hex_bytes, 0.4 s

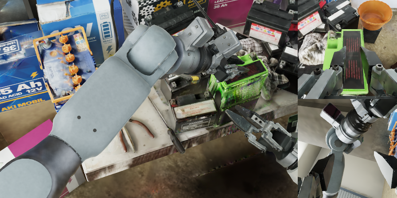R 169 788 418, -79 -32 52, -15 93 34, 61. L 218 867 576, 73 61 30, 38 -1 -92, 21. Camera 1108, 0 87 49, 100 0 0

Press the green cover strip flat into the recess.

80080080080080080066190B7F87018058167FF80F
